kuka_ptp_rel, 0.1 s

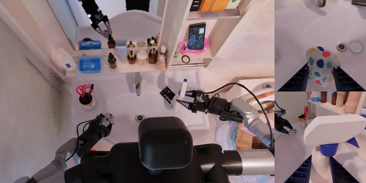R joints 4 -91 18 -114 4 -39 -27, 338 -186 174, 39 89 -25, 92 -40 1, 40. L joints 33 75 -15 -140 2 15 47, 267 209 35, 65 -48 -59, -58 -81 1, 49. Camera 13 59 1214, 33 -2 -94, -6 -100 0

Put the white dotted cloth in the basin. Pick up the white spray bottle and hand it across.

R: PTP_REL {A1 0.26, A2 0.49, A3 -0.02, A4 -1.52, A5 -0.04, A6 2.21, A7 -0.60}
R: GRIP(0.0)
L: PTP_REL {A1 -1.07, A2 -1.50, A3 -1.19, A4 -0.26, A5 0.43, A6 1.32, A7 2.05}
L: GRIP(15.9)
